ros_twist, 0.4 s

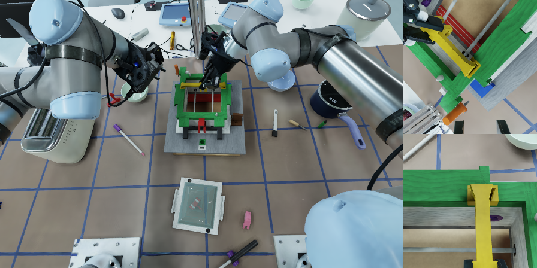R 626 -10 253, 1 53 -85, 100 -3 -1, 20. L 604 125 346, 42 -29 -86, -53 69 -49, 28. Camera 182 -28 795, 41 4 -91, -2 -100 -6

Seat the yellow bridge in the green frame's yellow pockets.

right_twist: {linear: {x: 0.000, y: 0.000, z: -0.008}, angular: {x: 0.00, y: 0.00, z: 0.00}}
right_gripper: {position: 0.000}
left_twist: {linear: {x: 0.000, y: 0.000, z: 0.000}, angular: {x: 0.00, y: 0.00, z: 0.00}}
left_gripper: {position: 0.027}
